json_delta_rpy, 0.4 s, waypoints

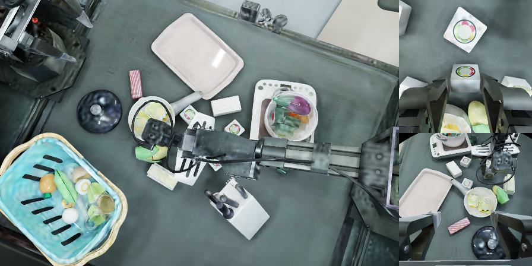R -6 -268 256, -1 72 -70, 100 1 0, 65. L 86 -17 31, 0 -17 -99, 100 6 -1, 36. Camera 153 38 757, -16 -8 -98, -37 93 -1

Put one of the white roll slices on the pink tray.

{"right": {"position": {"x": -0.1, "y": -0.2, "z": 0.1}}, "left": {"position": {"x": -50.7, "y": -25.1, "z": 70.7}, "rotation": {"roll": -2.1, "pitch": -0.5, "yaw": -6.9}, "grip": 0.00}}
